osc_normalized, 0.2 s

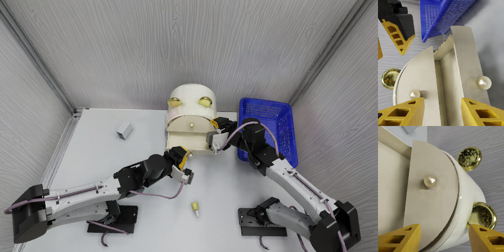R 294 -84 248, 59 72 -36, 55 -3 84, 43. L 195 20 202, 62 -70 -37, -39 13 -91, 33. Camera -103 18 930, 51 -1 -86, 2 -100 3

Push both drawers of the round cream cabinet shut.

[-0.132, 0.001, -0.059, -0.001, -0.251, 0.005, 0.06, -0.068, -0.042, -0.236, 0.123, -0.278, 0.006, 0.37]
